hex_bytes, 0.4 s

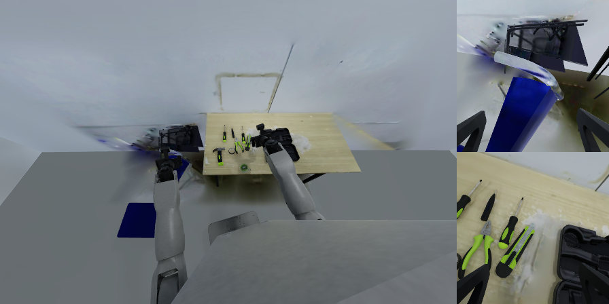R 204 713 498, -13 62 78, 95 -16 28, 89. L -361 725 337, -31 63 71, 95 16 27, 89. Base. Head -15 62. Camera 911, 0 88 47, 100 0 0

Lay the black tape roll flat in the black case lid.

8008008008008008000248008008008008008000308F683E82E800800
